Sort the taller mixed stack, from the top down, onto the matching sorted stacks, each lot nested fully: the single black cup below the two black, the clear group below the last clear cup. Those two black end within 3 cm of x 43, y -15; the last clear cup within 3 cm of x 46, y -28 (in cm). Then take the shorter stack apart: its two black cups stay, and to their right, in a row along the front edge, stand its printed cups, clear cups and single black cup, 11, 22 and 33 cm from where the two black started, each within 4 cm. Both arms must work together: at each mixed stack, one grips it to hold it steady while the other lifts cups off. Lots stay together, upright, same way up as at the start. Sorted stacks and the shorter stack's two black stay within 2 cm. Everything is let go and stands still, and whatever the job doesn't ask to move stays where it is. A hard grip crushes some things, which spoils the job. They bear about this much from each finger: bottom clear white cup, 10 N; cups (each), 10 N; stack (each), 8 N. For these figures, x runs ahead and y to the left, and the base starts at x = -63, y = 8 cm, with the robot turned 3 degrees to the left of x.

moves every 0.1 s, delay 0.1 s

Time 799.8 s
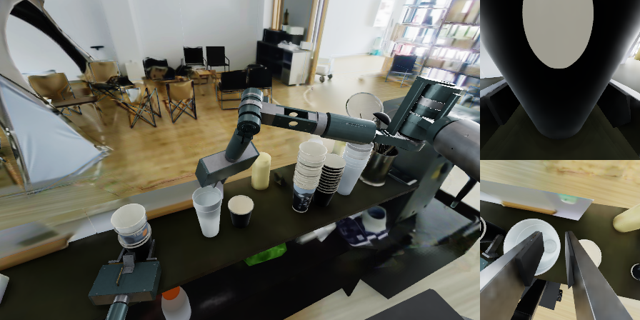C535 R483615386471586541582500557023e588558358 L426656362492507599600500508070e394649213 E480535

R428499485500490500500e438504489
R419500474500489501500e431504482
R421502467499489500500e432504476
R431504464499490499500e439503473
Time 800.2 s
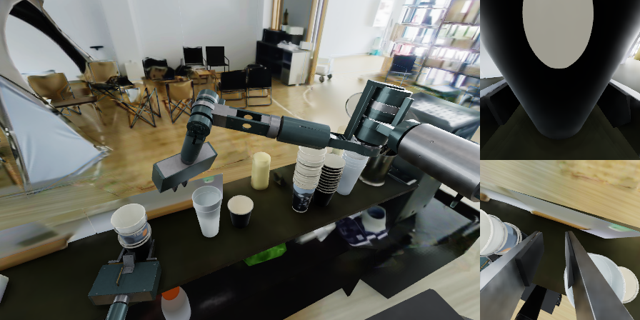C535 R453614379465586537573500569023e565559354 L426656362492507599600500508070e394649213 E480535

R444504465500491500500e451502474
R467503476500494500500e471502483
R488501489e488501493
R498500498
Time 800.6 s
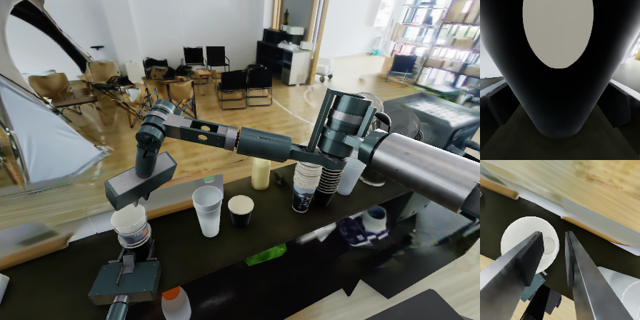C535 R432616367461586532564500577023e546560345 L426656362492507599600500508070e394649213 E480535

hold
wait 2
R500508501e499504499
R499525503e500512500
R500528502e500514499
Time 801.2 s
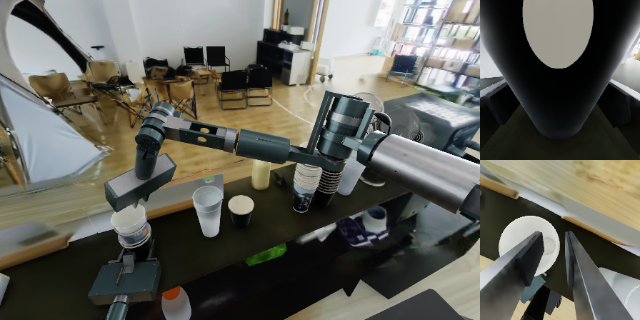C535 R432618368461586532564501577023e546562345 L426656362492507599600500508070e394649213 E480535

R501515500e500508500
R500503500
hold
hold
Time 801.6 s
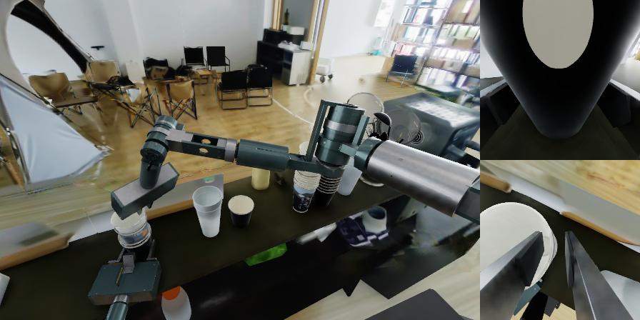C535 R433625368461586532565500576023e546565345 L426656362492507599600500508070e394649213 E480535

hold
R500498499
R500497498
R500499499500501500484
R499500499500501500484
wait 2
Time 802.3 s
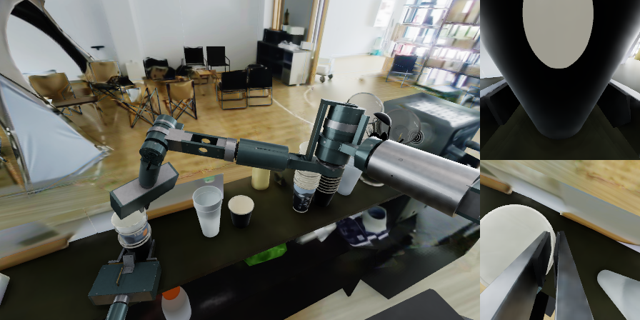C535 R432624368461586533565501576006e546565345 L426656362492507599600500508070e394649213 E480535

hold
hold
hold
hold
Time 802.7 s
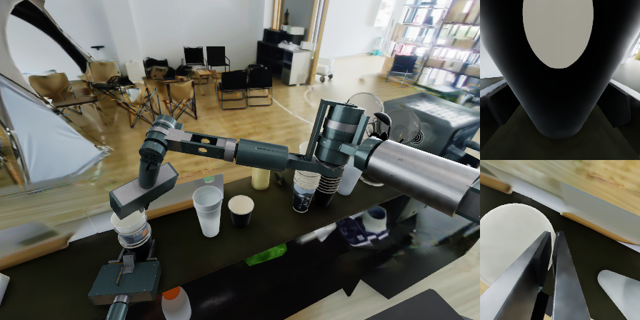C535 R432624368461586533565501576006e546564345 L426656362492507599600500508070e394649213 E480535

R500494500
R500488500
R500485500
R500485500
R500486500
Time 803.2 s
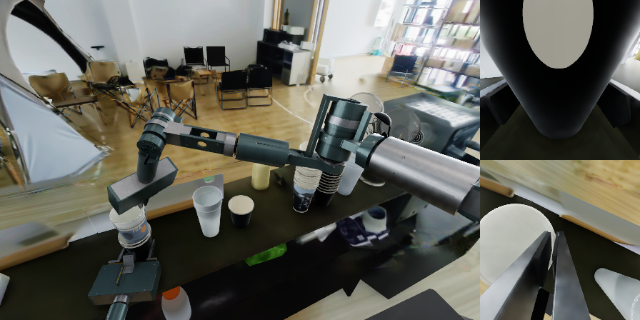C535 R433619368462586533566500576006e546562345 L426656362492507599600500508070e394649213 E480535

R500488500
R499493500
R499498500
R500500500
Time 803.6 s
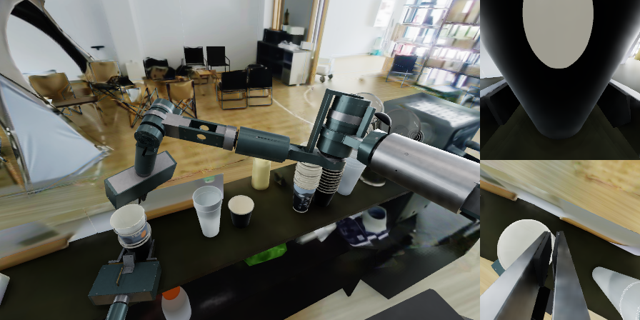C535 R433615369462586533565500576005e546560345 L426656362492507599600500508070e394649213 E480535

hold
hold
R500500500500499500517
R500500500500499500517
R500500500500500500505
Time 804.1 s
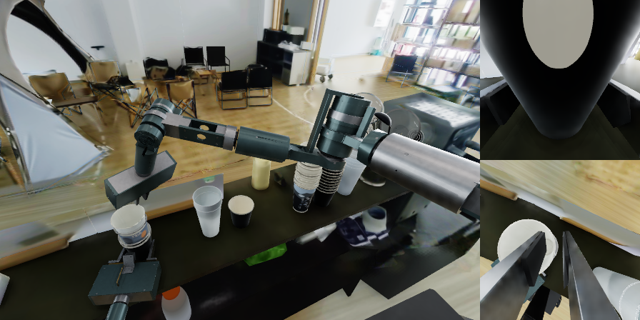C535 R433615368462586533565500576020e546560345 L426656362492507599600500508070e394649213 E480535

hold
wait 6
R500509499e500504500
R499526496e500513500
R500530495e500515499
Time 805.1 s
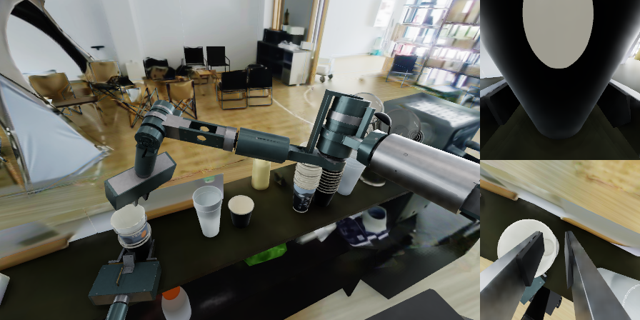C535 R432618368461586533565500576022e546561345 L426656362492507599600500508070e394649213 E480535

R501515497e500508500
R500504499
hold
hold
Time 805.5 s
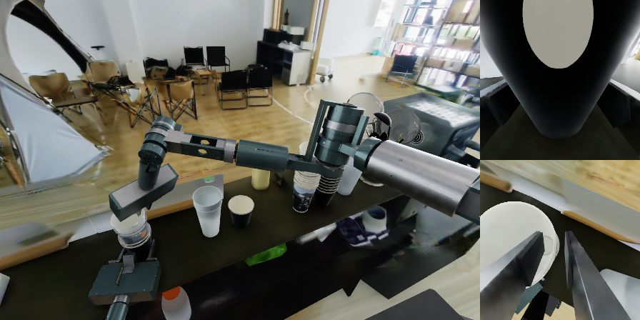C535 R433624367462586533565500576022e546565345 L426656362492507599600500508070e394649213 E480535

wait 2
R500498501
R500498502
R500499501500500500484
R500500500500500500484
hold
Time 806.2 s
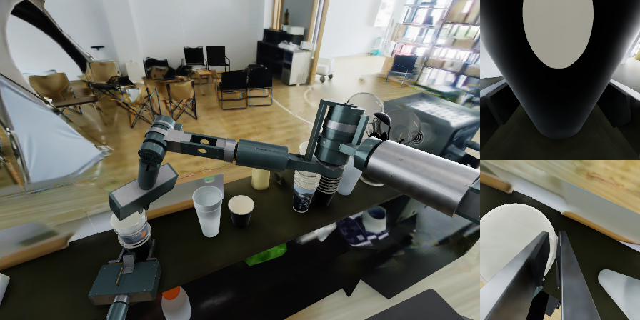C535 R432624367461586533565500576007e546565345 L426656362492507599600500508070e394649213 E480535

hold
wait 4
R500494500
R500488500
R500485500
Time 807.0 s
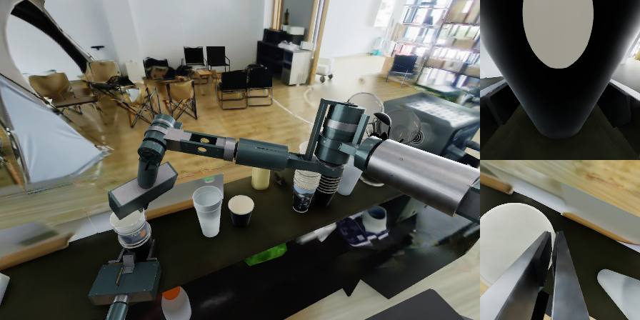C535 R432622368461586533565500576005e546564345 L426656362492507599600500508070e394649213 E480535

R500485500
R500486500
R500488501
R500494501
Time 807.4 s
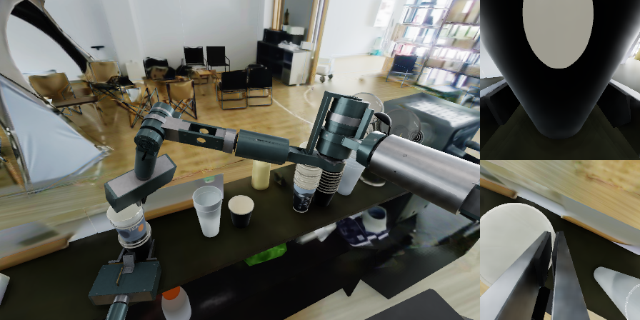C535 R432617367461586533565500576005e546561345 L426656362492507599600500508070e394649213 E480535

R500498500
hold
hold
R500479501e498489499
R501440500e497469496
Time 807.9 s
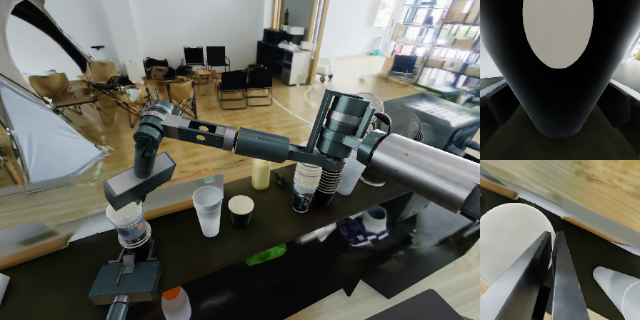C535 R433614367462586533565500576005e546559344 L426656362492507599600500508070e394649213 E480535

R501432499e496465494
R500466499e498482497
R500493500
hold
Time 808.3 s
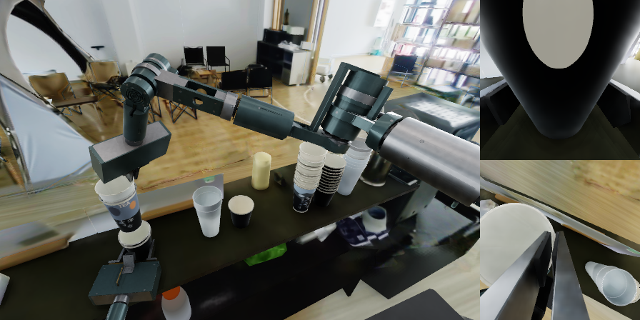C535 R433595367461586533565500576005e545550344 L426656362492507599600500508070e394649213 E480535

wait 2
R506500504500499500500e506501505
R522503515500495500500e525506517
R540507525500491500500e546511528
R553510529500490500500e559514530
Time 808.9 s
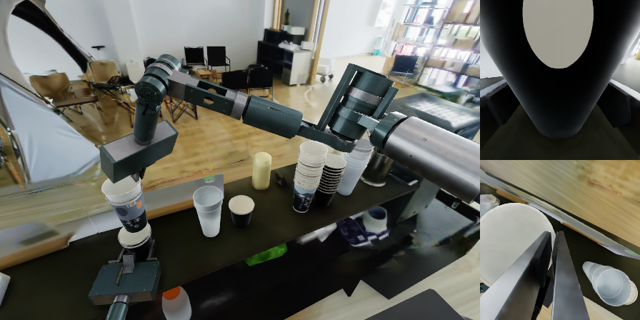C535 R439596370459586530560500580005e552551347 L426656362492507599600500508070e394649213 E480535

R551511523500491500500e556513523
R537508517500495500500e539508514
R516504507e516503505
R503501501
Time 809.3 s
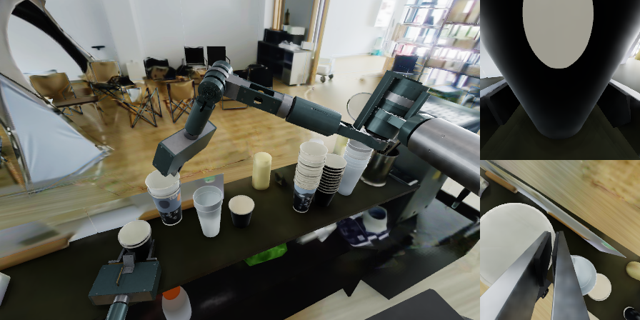C535 R457599379457586526552500586005e571556356 L426656362492507599600500508070e394649213 E480535

hold
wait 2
R499523502e501511501
R499566502e505533501
R502575498e506538501
